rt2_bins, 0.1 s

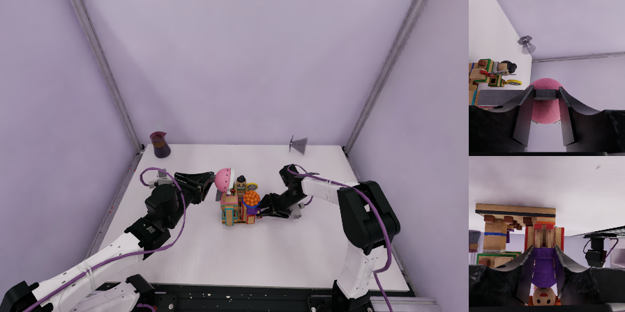R 310 -74 69, -3 56 -82, -99 -10 -3, 27. L 310 110 282, 95 -31 -7, 2 -16 99, 33. Camera -126 16 825, 70 2 -71, 2 -100 -1

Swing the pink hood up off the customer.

0 128 128 128 128 128 128 255 128 128 128 128 128 128 255
